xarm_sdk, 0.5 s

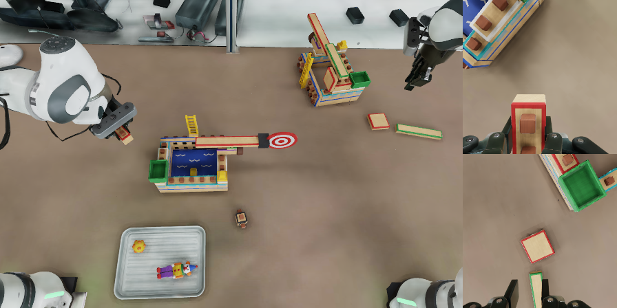R 616 -548 222, -1 0 -100, 96 -30 0, 28. L 473 348 130, -1 -4 -100, -71 71 -2, 32. Camera 11 -1 904, 45 0 -89, 2 -100 1
right.set_servo_cartesian([616.3, -548.1, 221.6, -179.7, 0.2, 72.8])
right.set_gripper_position(274)
left.set_servo_cartesian([473.2, 348.3, 129.9, -179.0, -2.0, -135.0])
left.set_gripper_position(310)

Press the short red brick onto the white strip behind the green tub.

right.set_servo_cartesian([616.5, -548.0, 221.4, -179.8, 0.2, 72.8])
right.set_gripper_position(280)
left.set_servo_cartesian([437.6, 243.0, 166.6, -180.4, -0.5, -173.7])
left.set_gripper_position(0)
